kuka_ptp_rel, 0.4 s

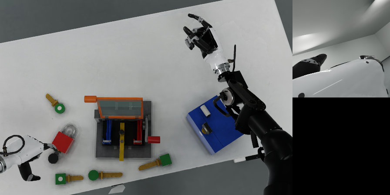R joints 49 -18 19 36 12 7 25, 627 -225 255, 63 58 52, 78 -44 -45, 63, tips -17 105 205, -16 187 217, -32 110 174, -53 115 167, -72 125 156. L joints -68 61 15 -76 88 -7 -39, 321 289 166, -52 -37 -77, 74 -65 -18, 84, tips 28 94 188, 28 208 192, 39 126 148, 60 131 142, 81 134 135. Camera 170 16 1276, 25 -6 -97, -24 -97 0

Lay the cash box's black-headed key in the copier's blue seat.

R: PTP_REL {A1 0.22, A2 -18.17, A3 -11.81, A4 11.57, A5 -19.68, A6 7.30, A7 2.99}
R: GRIP(60.5)
